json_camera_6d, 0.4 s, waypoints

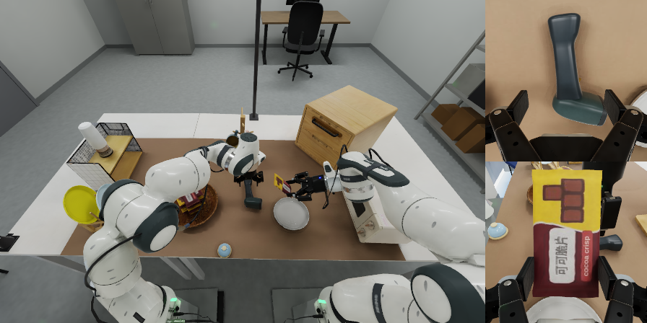R 208 125 895, -89 21 41, 13 -74 66, 66. L 32 126 1033, 2 65 76, 100 -1 -2, 87. Camera 964, -1 -65 -76
{"right": {"position": [0.208, 0.125, 0.895], "rotation": [-0.443, -0.640, -0.628, 0.126, -0.737, 0.664], "gripper": 0.066}, "left": {"position": [0.032, 0.126, 1.033], "rotation": [0.009, -0.759, 0.651, 1.000, -0.009, -0.024], "gripper": 0.087}}

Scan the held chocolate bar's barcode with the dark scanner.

{"right": {"position": [0.207, 0.115, 0.894], "rotation": [-0.412, -0.630, -0.658, 0.126, -0.755, 0.643], "gripper": 0.026}, "left": {"position": [0.035, 0.122, 1.035], "rotation": [-0.071, -0.752, 0.656, 0.997, -0.043, 0.059], "gripper": 0.088}}
